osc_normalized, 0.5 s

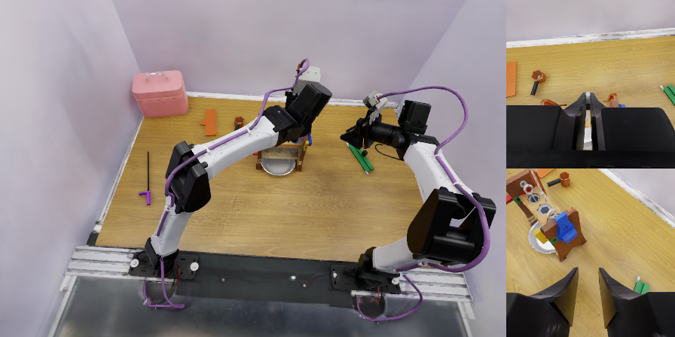R 396 -241 205, 61 71 -37, 76 -65 0, 29. L 435 -68 265, 94 -5 -34, -7 -100 -4, 4. Camera -171 36 843, 54 2 -84, 6 -100 2

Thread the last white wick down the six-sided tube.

[0.000, 0.000, 0.000, 0.000, 0.000, 0.000, 0.31, -0.006, 0.030, -0.081, -0.026, 0.011, 0.043, 1.00]
